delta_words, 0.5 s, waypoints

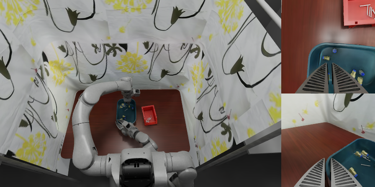R -173 1227 530, -65 46 60, 64 -9 76, 12. L -90 1201 690, -1 100 9, 13 9 -99, 10. Camera 1289, 1 83 55, 100 -1 0

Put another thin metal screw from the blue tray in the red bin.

R close 4 L left 20 down 29 away 11 tipaway 0 close 1
